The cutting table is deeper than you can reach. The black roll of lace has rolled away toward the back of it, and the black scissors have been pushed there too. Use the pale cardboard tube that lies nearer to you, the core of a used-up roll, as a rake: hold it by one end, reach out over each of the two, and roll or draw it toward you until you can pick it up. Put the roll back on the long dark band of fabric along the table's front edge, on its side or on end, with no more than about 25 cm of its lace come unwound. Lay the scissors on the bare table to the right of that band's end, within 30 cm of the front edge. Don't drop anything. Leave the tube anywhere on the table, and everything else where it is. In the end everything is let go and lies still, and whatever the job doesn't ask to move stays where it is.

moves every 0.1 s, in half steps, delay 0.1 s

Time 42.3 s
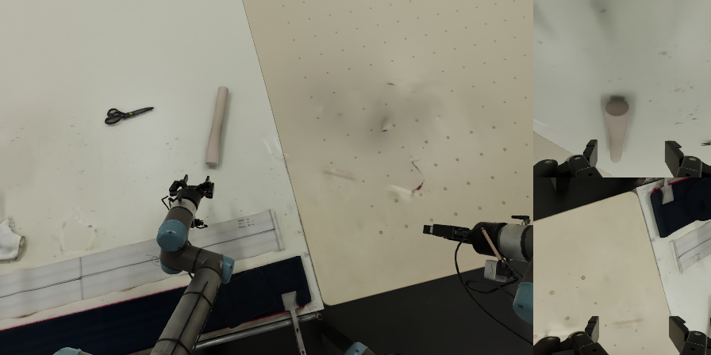C572 R620703280464590523409460512075 L449762339506565576400501507071

R508492502 L536560584508506500500
R504496501 L523538552504504501500
L512520527
L507510514
L505506505
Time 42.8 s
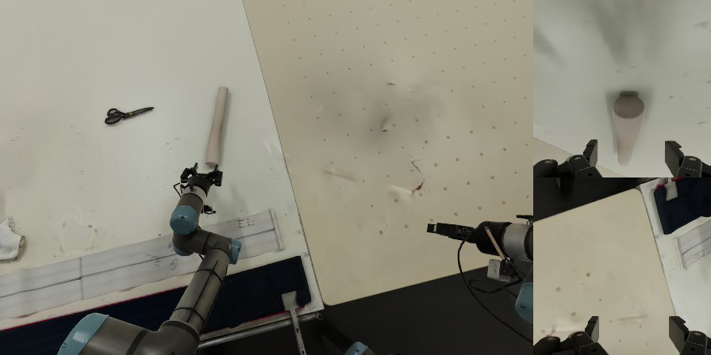C572 R622702281466591524408462513075 L454770351508562578400500510071

L503504503
hold
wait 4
L499520520
L501540541
L501562560
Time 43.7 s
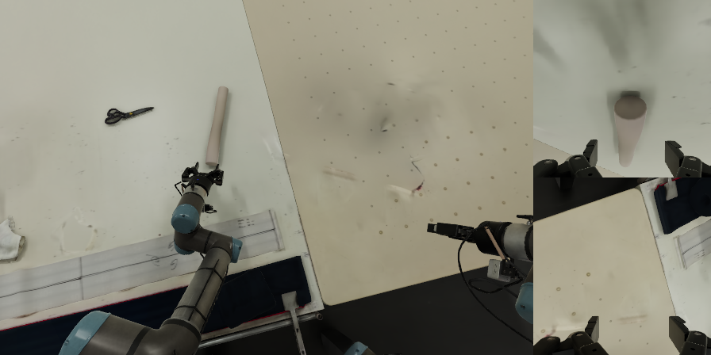C572 R622702281466591524408462513075 L455771353508562578401500510071

L499576574
L500582572
L501582568
L501578560
L502574554
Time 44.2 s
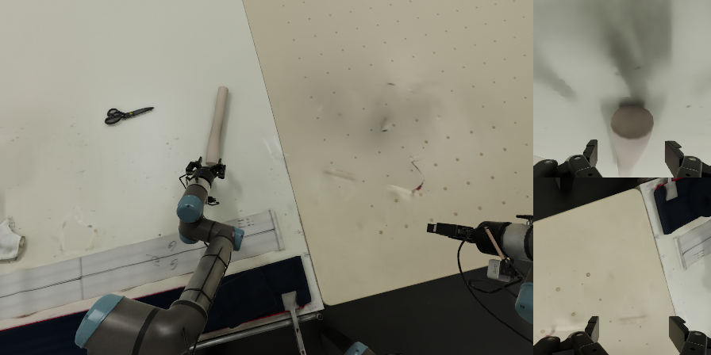C572 R622702281466591524408462513075 L456782362508562578401500510071

L499556539
L499538524
L499522514
L498510508
L497504503
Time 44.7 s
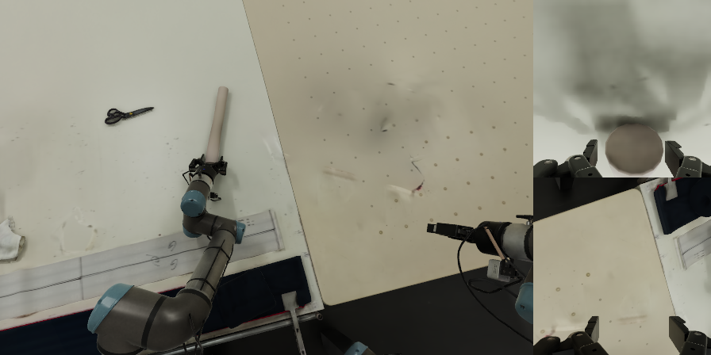C572 R622702281466591524408462513075 L456790368508562578401500510071

L498502502
hold
hold
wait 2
L500500500502500500460
L500500500502500500460
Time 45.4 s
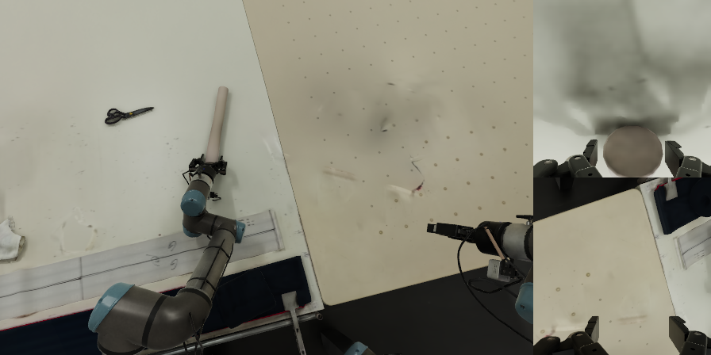C572 R622702281466591524408462513075 L456790368508562578400500510071

L500500500502500500460
hold
L500502500500500500460
L500500500500500500460
L500500500498500500460
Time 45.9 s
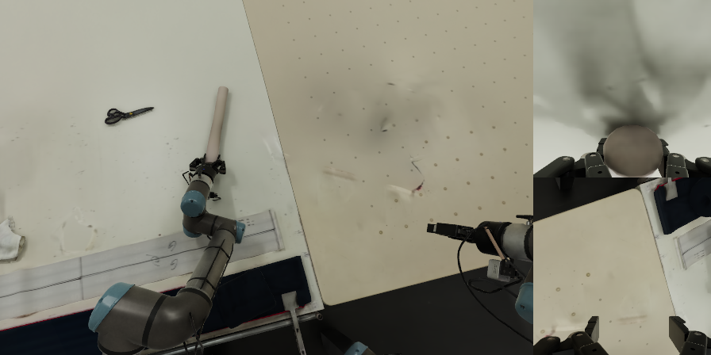C572 R622702281466591524408462513075 L455790368508561579400500510050

L500500500498500500460
hold
hold
hold
hold
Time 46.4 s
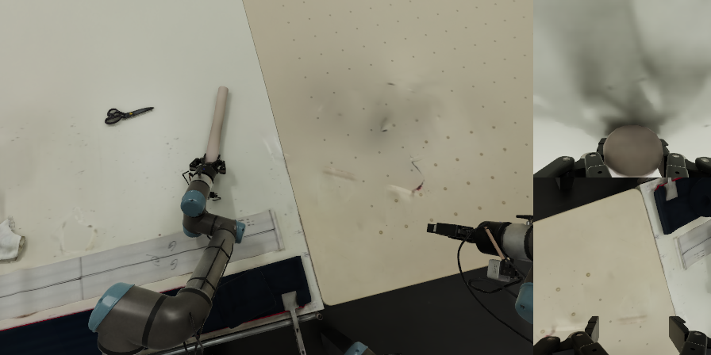C572 R622702281466591524408462513075 L455790368508562578400500510050

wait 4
L500492500499502512490
L500484500496502526490
L498466500492502552490
L498448500489502573490
L499428504488506596490
L499414506487510610490
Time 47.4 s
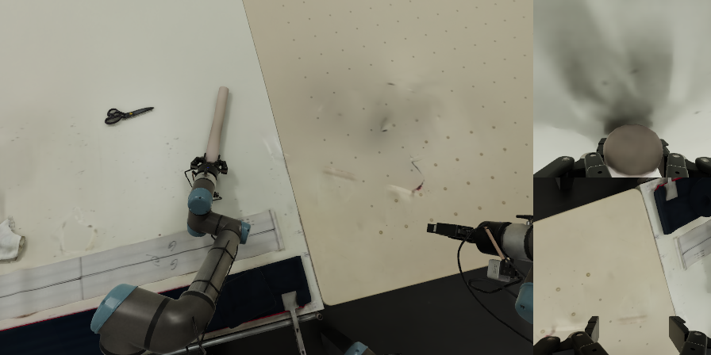C572 R622702281466591524408462513075 L455788368497565576402482511051

L500406508485514618490
L502402511484518622490
L503398515484522624490
L506398518484526624490
L490402518482524613490
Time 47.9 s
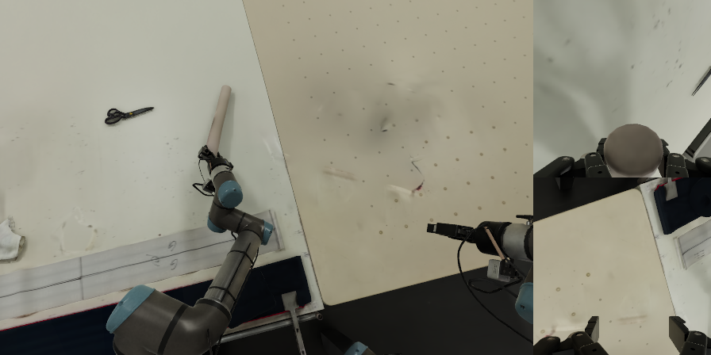C572 R622702281466591524408462513075 L455775370464558573431430521051

L473402518483522603490
L429398516482512578490
L390394516483504558490
L353392515483496539490
L327388514482490527490
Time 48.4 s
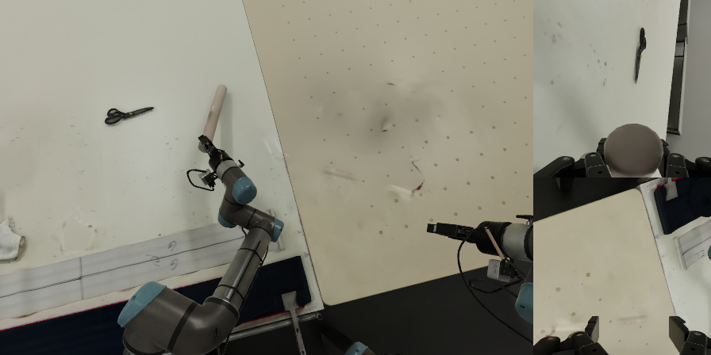C572 R622702281466591524408462513075 L448761372446542573474409534050

L310386514481488520490
L302390512480486516490
L296396513478486514490
L294400512478486514490
L290406511476486513490
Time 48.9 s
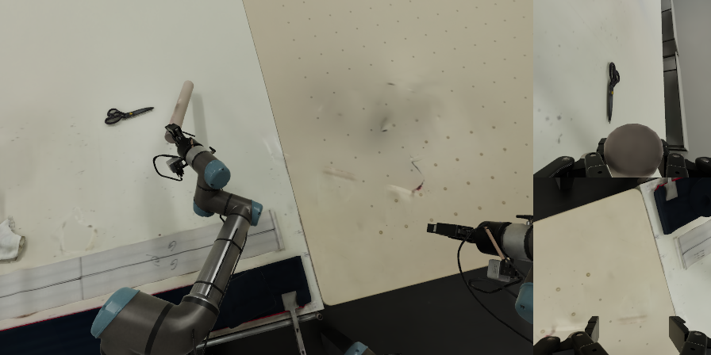C572 R622702281466591524408462513075 L420746374437543565482411542050

L288412511475486511490
L284420510473486510490
L282426510471486510490
L284440510469488509490
L289450509468488507490
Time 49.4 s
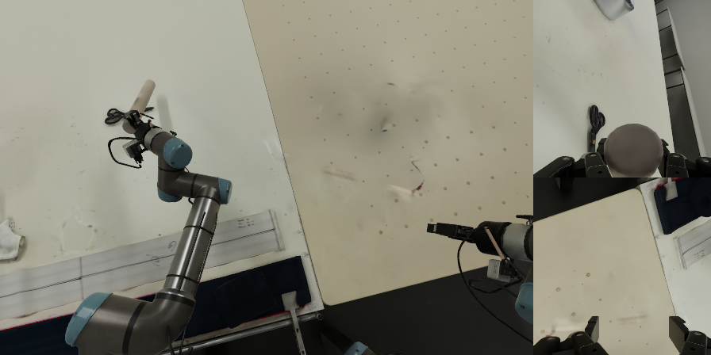C572 R622702281466591524408462513075 L389734376430547554484416553050

L318458507472490506490
L347466506476492505490
L395476503483494502490
L434486501489496502490
L463492500
